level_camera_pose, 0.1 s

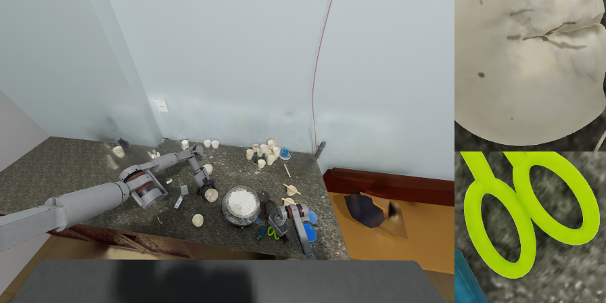R 250 879 253, 14 99 8, 52 0 -85, 78. L -100 878 458, 34 88 -34, -61 -7 -79, 78. Base. Camera 892, 0 73 69, 100 0 0
R563720313514599508552500415078 L475720364534588466439493421078 B500500500

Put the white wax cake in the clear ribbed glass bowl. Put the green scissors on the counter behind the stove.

R562721313514599508552499415078 L476720365534588466439493421078
